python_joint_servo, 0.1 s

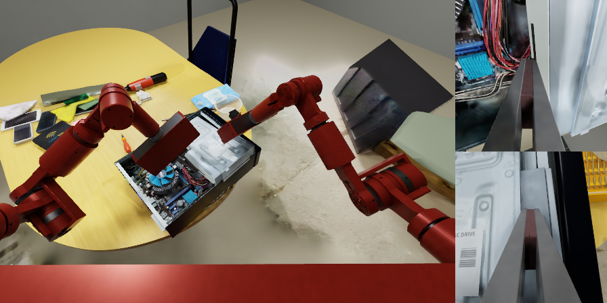R joints 156 -102 -115 -51 31 83 -7, 591 -5 105, 34 42 -84, 64 -76 -12, 0. L joints -128 -90 139 -97 -44 98 -101, 468 99 96, 1 -42 -91, 61 -72 34, 0. Torso joints 585. Base. Head 0 53. Camera 113 1 655, 60 -1 -80, 0 -100 1
right.servo_j([2.714, -1.773, -2.009, -0.886, 0.546, 1.454, -0.121])
right.gripper.move(0.000)
left.servo_j([-2.228, -1.576, 2.419, -1.699, -0.769, 1.715, -1.768])
left.gripper.move(0.000)
torso.move(0.585)
base.move(0.000, 0.000, 0.000)
head.move(0.000, 0.926)

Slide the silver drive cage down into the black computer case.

right.servo_j([2.704, -1.775, -2.007, -0.892, 0.549, 1.454, -0.119])
left.servo_j([-2.223, -1.577, 2.421, -1.699, -0.759, 1.697, -1.761])
head.move(0.000, 0.923)
